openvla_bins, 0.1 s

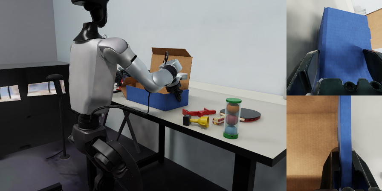R 162 20 1135, 35 79 51, 66 18 -73, 9. L -60 -73 1352, 95 31 10, 31 -79 -52, 63. Camera 317, 0 -97 -23

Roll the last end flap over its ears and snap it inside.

127 128 128 128 127 128 0 133 128 125 139 125 138 191
